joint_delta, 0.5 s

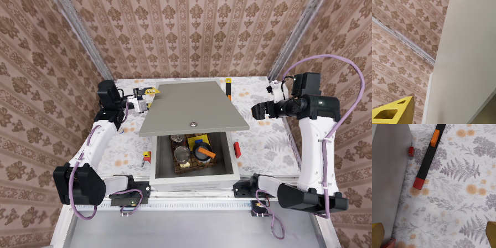R joints -10 70 91 -77 -13 -18, 270 -310 303, 56 14 -82, 23 -97 -1, 93. L joints -5 73 58 8 75 55, 310 133 341, 23 -97 -4, -66 -13 -74, 37. Camera -108 3 845, 50 3 -87, 0 -100 -3

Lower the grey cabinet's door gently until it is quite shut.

R500500500500500500501 L526426400610521615506
